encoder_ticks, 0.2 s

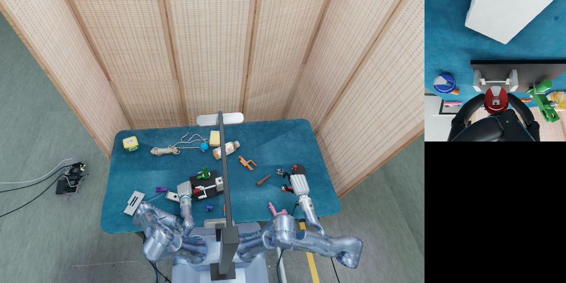R joints -17 -75 36 -91 -116 61 9, 320 -364 194, 36 72 -59, 85 0 52, 30, tips -32 98 112, -52 121 134, -52 87 95, -55 85 65, -70 83 53. L joints -44 -110 -12 -107 25 99 41, 343 122 59, 17 -68 -71, 97 23 1, 29, tips 21 100 116, 44 119 138, 38 76 82, 48 74 63, 62 70 51. Camera -181 36 1406, 54 -2 -84, -6 -100 -1
1851,1192,2461,1010,725,2746,2149,30,-32,98,112,-52,121,134,-52,87,95,-55,85,65,-70,83,53,1548,801,1912,827,2337,3180,2518,29,21,100,116,44,119,138,38,76,82,48,74,63,62,70,51

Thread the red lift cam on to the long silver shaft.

1851,1192,2461,1010,725,2746,2149,35,-31,99,112,-51,121,134,-52,87,95,-55,85,65,-70,83,53,1546,802,1911,824,2337,3181,2520,0,21,99,116,44,119,138,38,76,82,48,74,63,62,70,51
